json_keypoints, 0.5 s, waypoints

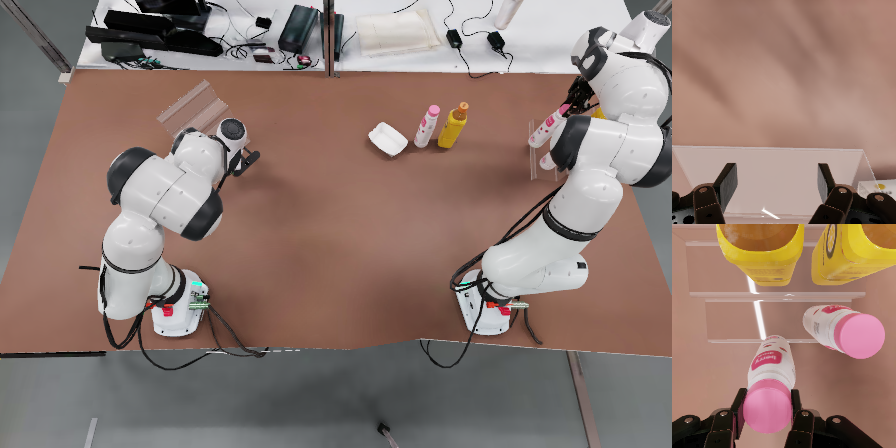R 584 -816 245, -1 0 -100, -99 17 1, 40. L 503 404 59, 28 32 -91, -77 64 -1, 67. Camera -205 0 1213, 35 -1 -94, 0 -100 1
{"right": {"points": [584.8, -815.8, 364.5, 613.0, -821.2, 244.3, 554.2, -811.3, 244.8]}, "left": {"points": [469.5, 365.3, 168.0, 469.2, 431.6, 58.9, 536.2, 375.7, 59.7]}}

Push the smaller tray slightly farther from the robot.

{"right": {"points": [557.3, -626.5, 364.6, 566.6, -627.9, 244.5, 546.8, -625.6, 244.6]}, "left": {"points": [487.1, 374.9, 164.7, 486.9, 441.5, 55.8, 553.3, 384.9, 56.0]}}
